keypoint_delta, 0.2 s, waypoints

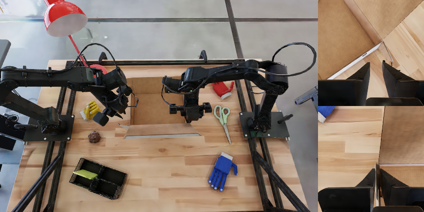R 141 762 264, 3 88 -46, -100 2 -4, 5. L -149 717 276, 38 89 -25, -55 0 -84, 17. Camera 834, 1 92 40, 100 -1 0

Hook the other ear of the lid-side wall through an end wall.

R500500500494500500505500501 L488503496497499497495500488
